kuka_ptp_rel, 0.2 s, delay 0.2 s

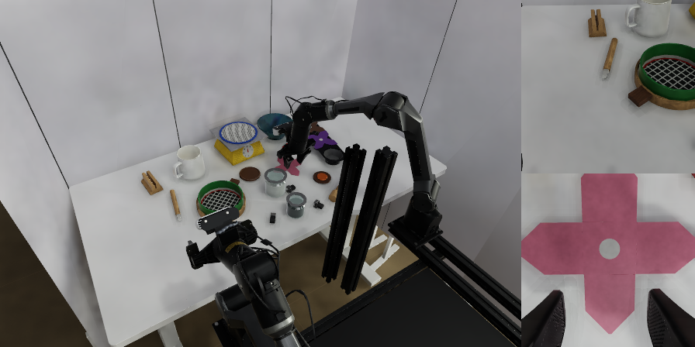R joints 28 116 -87 -7 56 33, 389 -120 39, 17 0 -98, 0 -100 0, 46. L joints -2 0 -30 2 62 -2, 110 308 205, 87 -2 -48, -2 -100 0, 100. Camera -393 497 848, 64 -40 -66, -53 -85 0

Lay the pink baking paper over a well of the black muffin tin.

R: PTP_REL {A1 0.01, A2 0.43, A3 0.71, A4 -0.11, A5 -1.12, A6 0.21}
R: GRIP(45.6)
